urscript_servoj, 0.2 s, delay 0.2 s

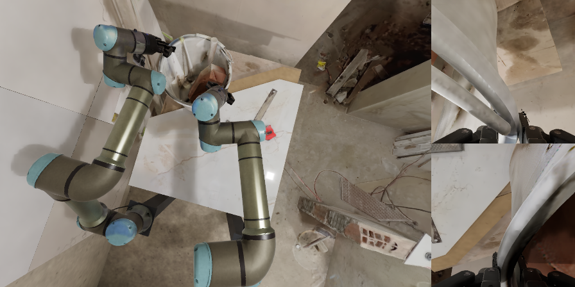R joints 110 -60 69 -130 -105 37, 743 43 309, 55 -6 -83, 29 95 13, 18. L joints 89 -54 62 -132 -112 18, 859 324 310, 50 -37 -78, 45 88 -13, 22. Camera 440 -18 1139, 8 3 -100, 29 -96 -1
servoj([1.9283, -1.0417, 1.2095, -2.2767, -1.8349, 0.6410]) # right
rq_move(203) # right
servoj([1.5535, -0.9349, 1.0834, -2.3010, -1.9523, 0.3110]) # left
rq_move(190) # left

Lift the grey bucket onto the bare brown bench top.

servoj([1.8687, -0.7435, 0.7264, -2.1356, -1.7259, 0.4758]) # right
rq_move(255) # right
servoj([1.5634, -0.7088, 0.7047, -2.1822, -1.8965, 0.2124]) # left
rq_move(255) # left
